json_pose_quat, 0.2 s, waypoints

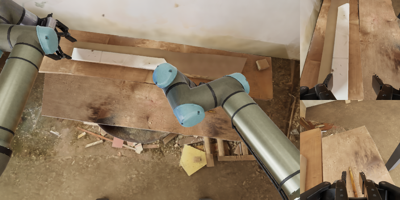R 548 -197 110, -11 -59 -80, -93 34 -13, 26. L 760 342 173, -6 -51 -86, -99 11 1, 73. Camera 336 25 973, 26 0 -97, 0 -100 0
{"right": {"position": [0.548, -0.197, 0.110], "rotation": [0.220, 0.526, -0.789, 0.229], "gripper": 0.026}, "left": {"position": [0.760, 0.342, 0.173], "rotation": [0.201, 0.642, -0.719, 0.176], "gripper": 0.073}}

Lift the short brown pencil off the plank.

{"right": {"position": [0.546, -0.200, 0.103], "rotation": [0.187, 0.445, -0.845, 0.229]}, "left": {"position": [0.760, 0.342, 0.174], "rotation": [0.201, 0.642, -0.719, 0.175], "gripper": 0.072}}
